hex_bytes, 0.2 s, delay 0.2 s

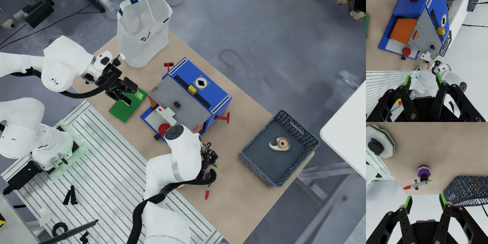R 115 1055 90, 40 87 -30, 60 0 80, 73. L -187 902 363, 68 66 -32, 69 -72 -1, 73. Camera 1183, 0 96 29, 100 0 0

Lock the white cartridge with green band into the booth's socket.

8C07397E58937F08FD16674C7E587878F79D7F915E
